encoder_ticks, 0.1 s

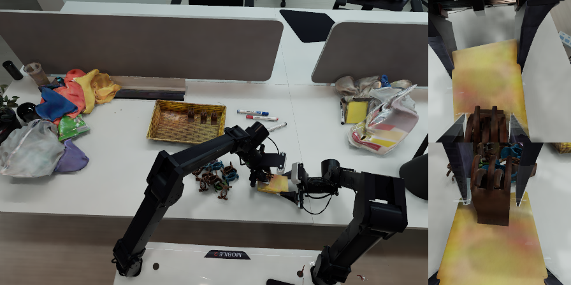R joints -9 100 45 -33 -68 -89, 285 -181 49, 14 91 -40, 99 -16 -2, 60. L joints -47 129 113 -52 29 53, 294 -136 85, -18 -59 -79, -96 26 2, 25. Camera -113 45 896, 56 2 -83, 5 -100 1
1946,3190,2566,1675,1279,1041,60,1508,3513,3338,1454,2381,2649,25

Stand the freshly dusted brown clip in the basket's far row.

1944,3191,2567,1671,1265,1037,21,1486,3505,3319,1465,2359,2624,18
